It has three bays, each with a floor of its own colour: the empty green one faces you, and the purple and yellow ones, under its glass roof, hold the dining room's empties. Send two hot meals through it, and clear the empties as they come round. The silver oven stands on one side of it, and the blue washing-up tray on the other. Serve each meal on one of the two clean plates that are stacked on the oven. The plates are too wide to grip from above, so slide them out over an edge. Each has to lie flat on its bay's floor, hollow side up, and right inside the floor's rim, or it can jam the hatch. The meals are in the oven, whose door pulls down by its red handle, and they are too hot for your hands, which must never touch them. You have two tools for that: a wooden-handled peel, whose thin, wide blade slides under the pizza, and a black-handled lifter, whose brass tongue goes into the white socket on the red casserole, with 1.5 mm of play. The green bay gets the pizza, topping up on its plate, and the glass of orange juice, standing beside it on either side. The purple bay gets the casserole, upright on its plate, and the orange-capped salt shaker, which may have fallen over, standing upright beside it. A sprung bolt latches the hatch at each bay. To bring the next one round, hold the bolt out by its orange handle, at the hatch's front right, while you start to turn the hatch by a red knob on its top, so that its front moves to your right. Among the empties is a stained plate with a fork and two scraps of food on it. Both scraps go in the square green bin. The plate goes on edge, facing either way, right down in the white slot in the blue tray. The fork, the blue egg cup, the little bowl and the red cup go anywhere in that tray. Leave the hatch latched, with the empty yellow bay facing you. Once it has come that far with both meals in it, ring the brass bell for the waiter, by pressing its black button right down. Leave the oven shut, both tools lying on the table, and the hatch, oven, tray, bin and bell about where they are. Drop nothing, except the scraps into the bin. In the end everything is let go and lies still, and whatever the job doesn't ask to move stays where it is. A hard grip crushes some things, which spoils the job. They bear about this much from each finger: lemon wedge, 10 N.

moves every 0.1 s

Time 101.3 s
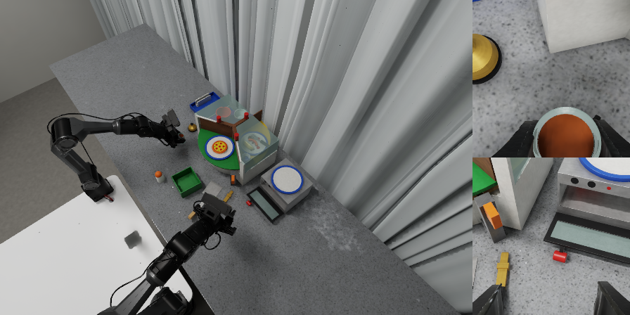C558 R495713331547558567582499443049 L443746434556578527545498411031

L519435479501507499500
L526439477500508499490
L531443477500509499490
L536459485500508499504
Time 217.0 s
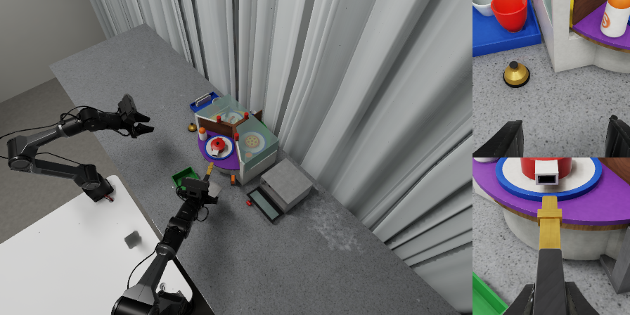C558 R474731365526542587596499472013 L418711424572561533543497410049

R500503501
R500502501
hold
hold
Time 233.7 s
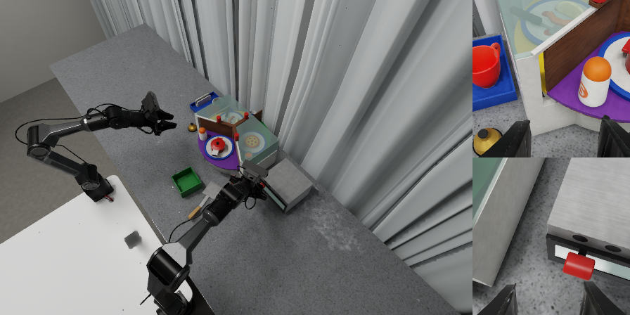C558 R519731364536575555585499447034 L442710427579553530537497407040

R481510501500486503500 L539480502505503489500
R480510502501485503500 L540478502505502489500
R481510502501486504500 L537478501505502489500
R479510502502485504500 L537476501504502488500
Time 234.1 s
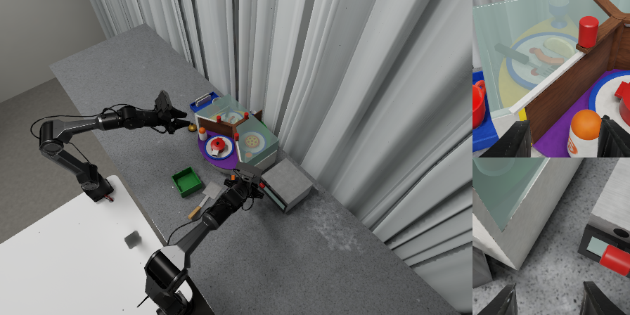C558 R514732364526575561592500461034 L456708428584546530535497406040

R477510502502484504500 L539473501505503487500
R478510503503486504500 L535472500505503487500
R479509503503487504500 L532477500504503488500
R481509503503489504500 L527481499504502490500
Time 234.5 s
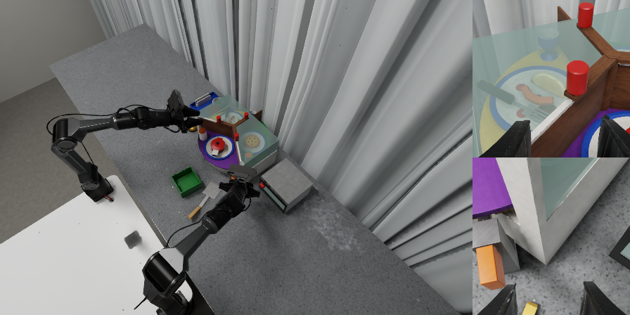C558 R509733365516573567597501476034 L468708429587539529533497406040

R483509502503491505500 L523483499503502491500
R484508502503492505500 L518482498503502492500
R486508501502494506500 L513479498503502492500
R488508501502495506500 L510476497503502492500
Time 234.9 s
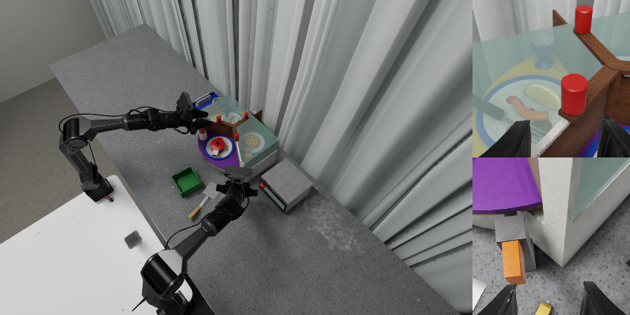C558 R506733366511571570599500484034 L475711431588538528532497405040

R489509501501496506500 L507474496503501492500
R490509501501497506500 L504473495503501492500
R488508502502494504500 L501472495503501492500
R486506502504492502500 L498471495503501492500
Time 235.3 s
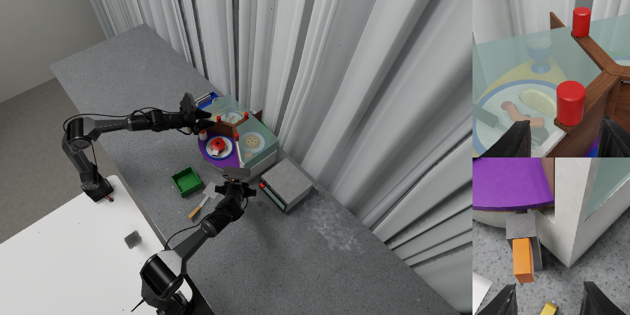C558 R504733366509570571599499488034 L478712431588537528532496405040

R485505502506490500500 L497470495503501493500
R488505502506492501500 L496471495503501493500
R492505503504495502500 L496471495503501493500
R495505503502498504500 L495472495502501493500
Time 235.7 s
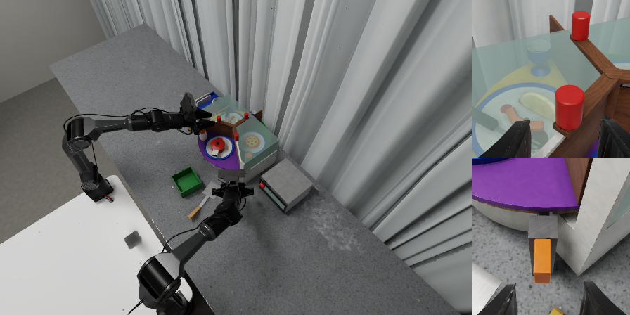C558 R502732366506566575600494497034 L478711430589536528531497405040

R496506503501500506500 L495474495502501494500
R496507502501500507500 L496478497502501495500
R496507502501500507500 L498486498501501497500
R496507502501500506500 L499495499
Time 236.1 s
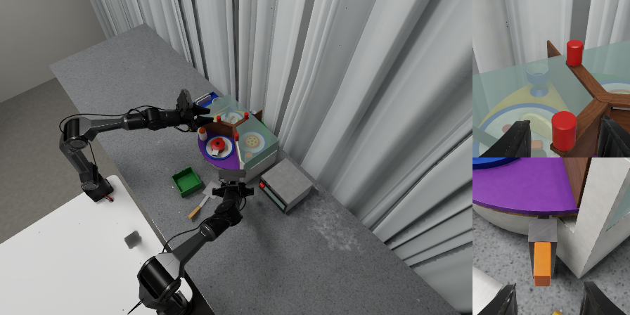C558 R502732366506565576600496496034 L477704429591531528530497405040

R496507501500500504500
R497506501499499503500 L500502501
R498504500 L500502501
R498502500
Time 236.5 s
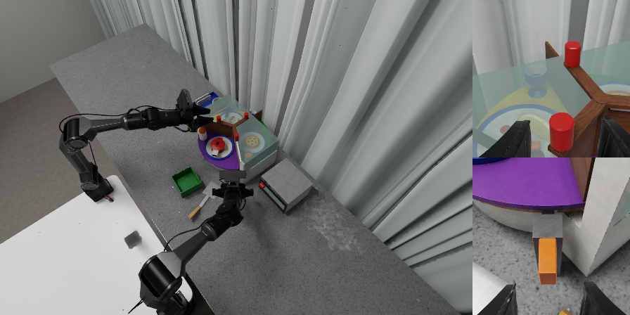C558 R501734366503566575600499496034 L477704429591531527530497405040

hold
hold
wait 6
R500506510 L509507503
R500512517 L517512506
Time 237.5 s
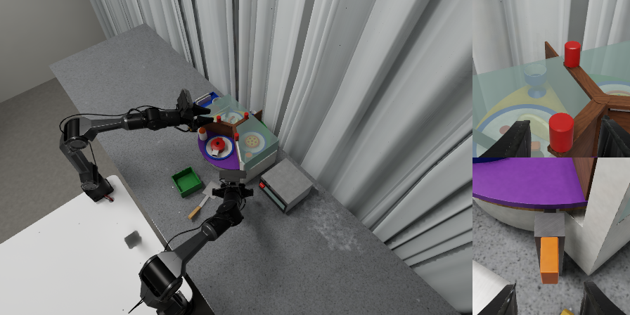C558 R501735367503566575600500497034 L478705429591531527530497405040

R501514519 L520513507
R500513519 L519513506501500499500
R500509517 L516509505
R500504513 L511503503
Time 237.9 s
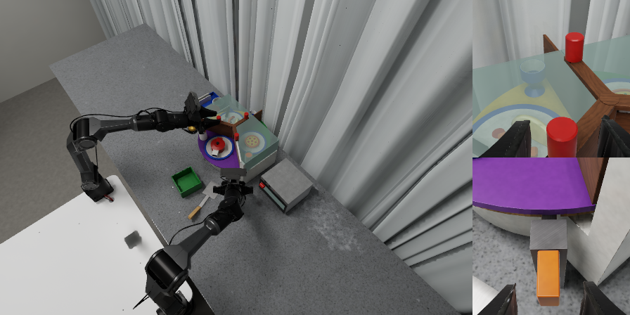C558 R501740372502567575600501497034 L483710431591532527530497405040

R501503511 L509502503
R502502509 L507503503
R501501507 L506502502
R500499505 L504500501
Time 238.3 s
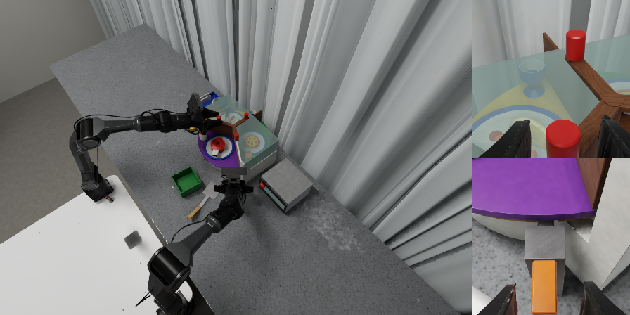C558 R502742374502566575600501496034 L485712432591531527530497405040

R500497504 L502497500
R499497503 L501496500
R499496503 L501496501
R499497503501500498473 L501496501500500499460
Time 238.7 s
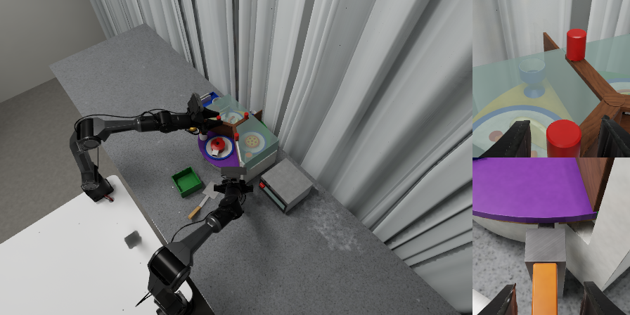C558 R502742374503566575600500496028 L485712432591531527530497405033

R500497502501500499473 L501496500500500499460
R500498501501500499486 L501498500500500500475
R501498501 L500499500500500500483
R501498501 L500499500500500500483
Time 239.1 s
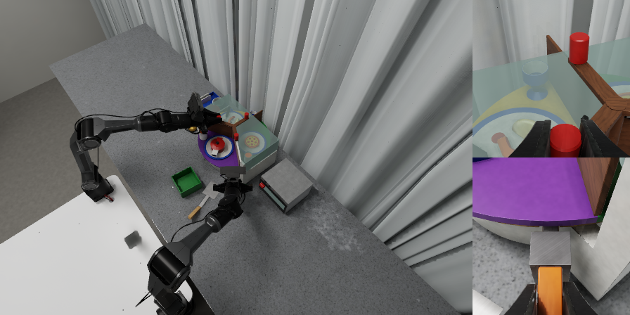C558 R501742375502566575600500497012 L486711432591531528530497405018

R502498500 L500499500500500500483
R502498500
R502498500
R501499498
R500499495
R500499494
R500500492
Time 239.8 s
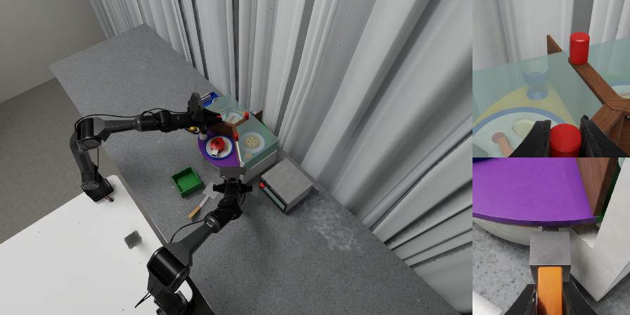C558 R501742375503565576600500496012 L486711432591531528530497405018

R500499489
R500499489
R499499490
R499499492
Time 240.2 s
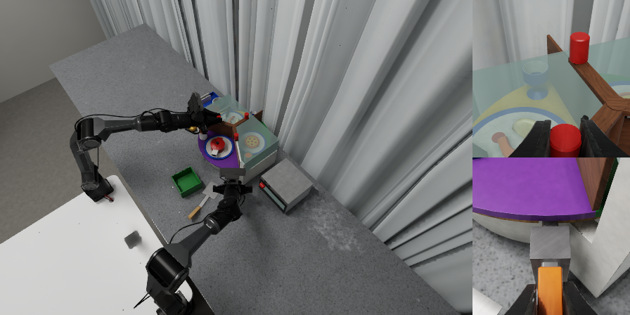C558 R501742374503565576600499496012 L486711432591531528530497405018

R500500492
R500499493
R499499493
R500499494
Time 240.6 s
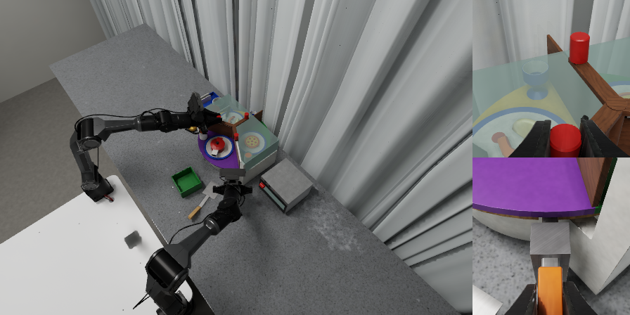C558 R501742373503565576600499496012 L486711432591531528530497405018

R500499495
R500499497
R500499498
hold
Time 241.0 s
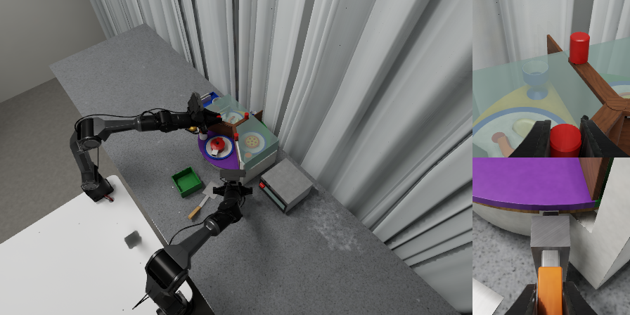C558 R501742372503565576600500497012 L486711432591531528530497405018

hold
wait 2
L499500497
L498501494
L497503490499500501490
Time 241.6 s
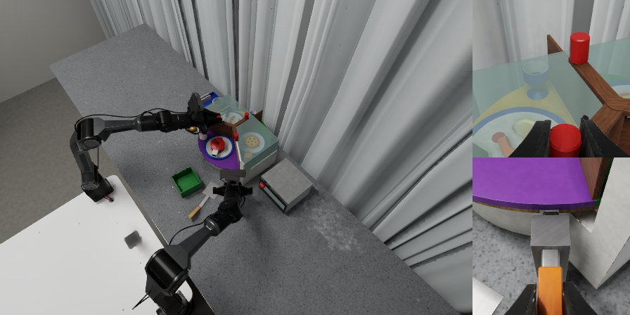C558 R501742372503566575600500497012 L486711432591531528530497405018

L496504486499500502490
L495505482499499503490
L495507478500498504490
L496507477500498504490
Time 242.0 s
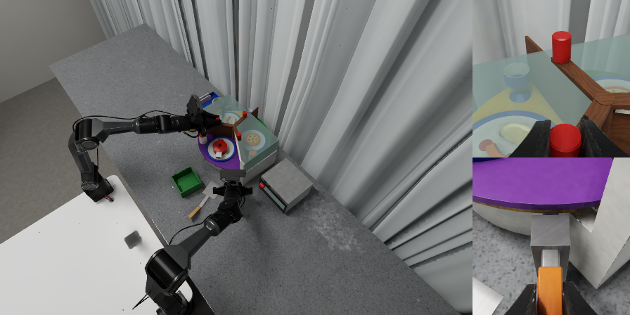C558 R501742372503566575600500497012 L485711429590532530532497405018

L498508476500498504490
L501507476501498503490
L504506477501498503490
L508505477502499502490
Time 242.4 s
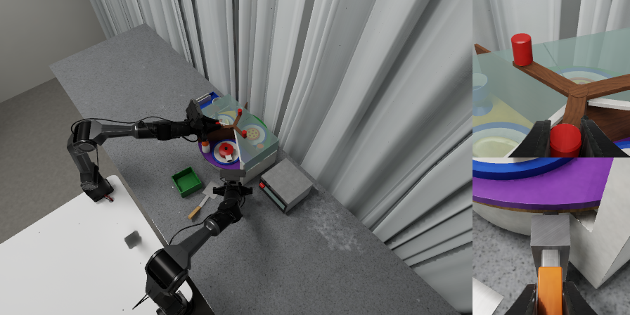C558 R501742372503566575600500497012 L485711423589533532535497406018

L512504477502499502490
L516503480
L518502483
L519502490
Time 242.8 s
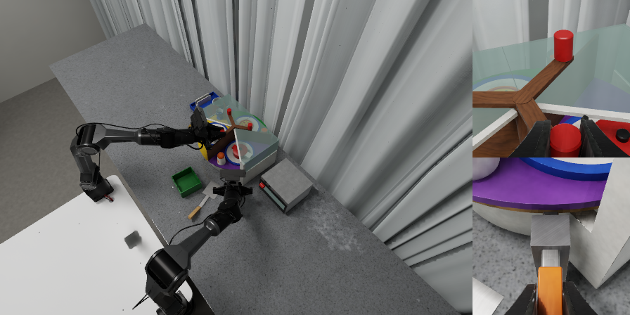C558 R501742372503566575600500497012 L491711413590532529532497405018

L516501495502498501490
L512500501502497502490
L510500503502496502490
L510499504502496502490
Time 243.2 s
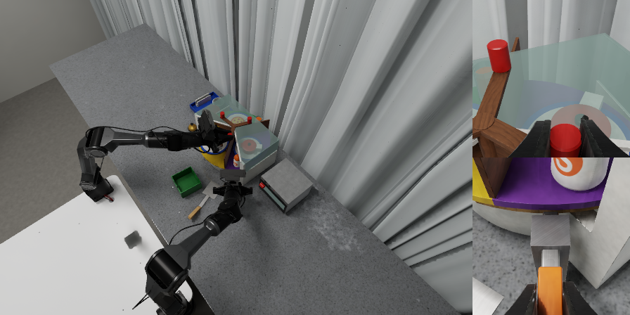C558 R501742372503566575600500497012 L497711410591531527530497405018

L509499504501497502490
L504499505501497502490
L503499503501498501490
L502499503
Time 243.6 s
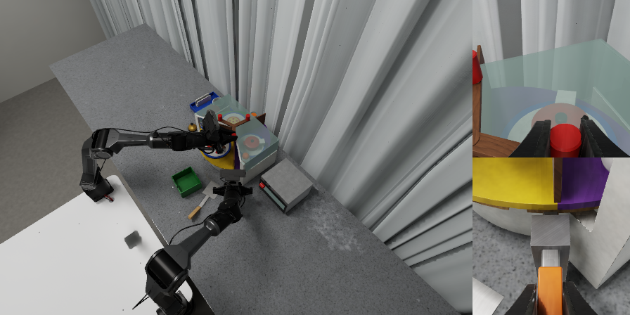C558 R501742372503566575600500497012 L501711410591531527529497404018

L503499502500498500490
L503499502500499500490
L500499502
L499499502
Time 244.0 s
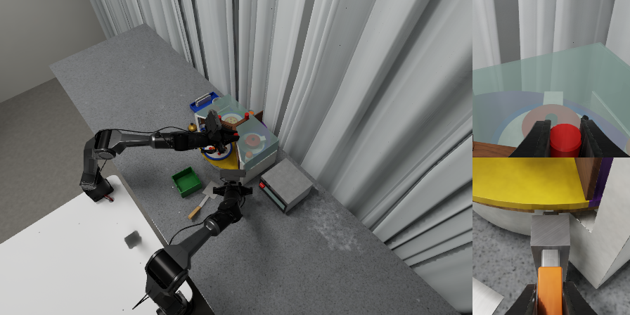C558 R501742372503566575600500497012 L503711410591531527529497404018

L498499502
L497499502
R500500500500500500522 L497499502
R500500500500500500522 L497499502
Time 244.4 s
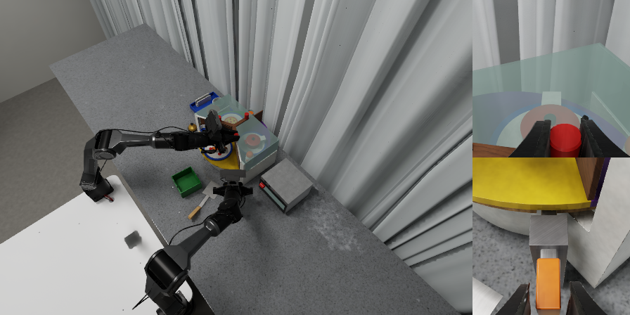C558 R502741371503565576600499496025 L503711410591530527529497404018

R499501501500500500514 L497499502
R497505503 L497499502
R497507503 L497499502
R497506503 L497499502
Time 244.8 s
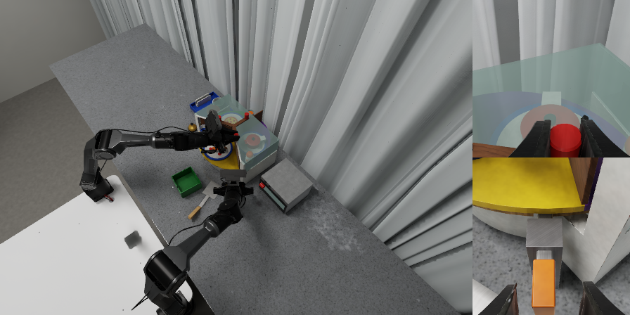C558 R502740371504565576600498496033 L503711410591530527529497404018

R498506502 L497499502
R499505502 L499499501
R499504501 L501499502
R499503501 L503499502
